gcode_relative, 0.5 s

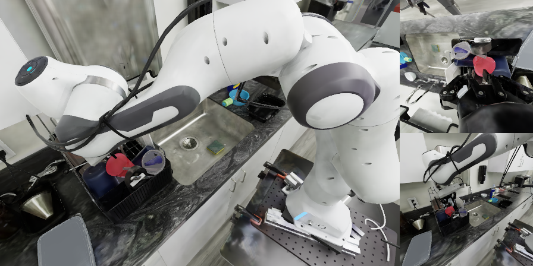R 575 328 267, 7 -26 -96, 14 96 -25, 39. Camera 123 495 782, 41 -54 -73, -80 -60 0

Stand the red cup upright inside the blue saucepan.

G91 G1 X1.2 Y-6.9 Z-22.2 A0.8 B-0.2 C-0.1 S39.4
